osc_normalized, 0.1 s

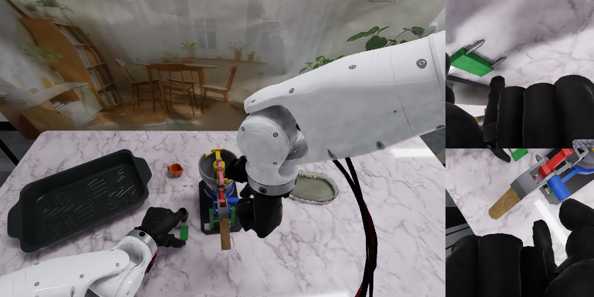R 368 -66 229, 64 30 -71, 70 15 70, 23, tips -17 -131 185, -1 -166 193, -24 -135 99, -2 -129 88, 10 -129 84. L 399 117 17, 4 -48 -88, 100 6 2, 53, tips -29 121 202, -14 186 197, -23 135 90, -9 132 79, 7 126 76. Camera 96 -11 705, 68 0 -73, 0 -100 1

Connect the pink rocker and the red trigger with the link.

[0.000, 0.000, 0.000, 0.000, 0.000, 0.000, 0.44, 0.000, 0.000, 0.000, 0.000, 0.000, 0.000, 0.000, 0.000, 0.000, 0.000, 0.000, 0.000, 0.000, 0.000, 0.000, 0.000, 0.000, -0.017, 0.000, 0.000, 0.000, -0.22, 0.000, 0.000, 0.000, 0.000, 0.000, 0.000, 0.000, 0.000, 0.000, 0.000, 0.000, 0.000, 0.000, 0.000, 0.000]
